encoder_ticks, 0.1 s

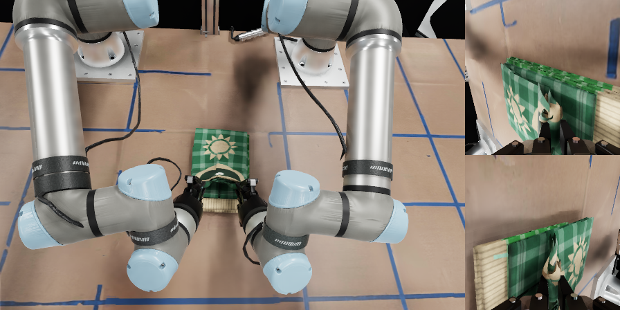R joints 102 -37 54 -60 -68 97, 535 -16 81, -75 23 -62, -65 -4 76, 12. L joints -98 -142 -57 -121 73 -91, 538 85 78, -76 -18 -62, 64 -8 -76, 12. Camera 860 6 810, -50 7 -86, 3 100 7
3211,1626,2661,1366,1276,3146,12,930,436,1403,673,2884,1011,12

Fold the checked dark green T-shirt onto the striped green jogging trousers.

3209,1639,2645,1374,1276,3144,27,933,427,1414,669,2882,1018,27
